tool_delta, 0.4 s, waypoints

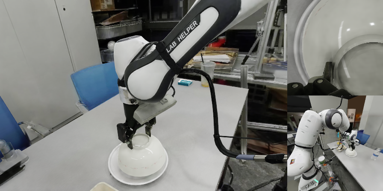R -41 407 461, 1 100 -1, -75 0 -67, 80. Camera 519, -3 45 89, 100 7 0

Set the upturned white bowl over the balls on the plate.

R489505523500498500460
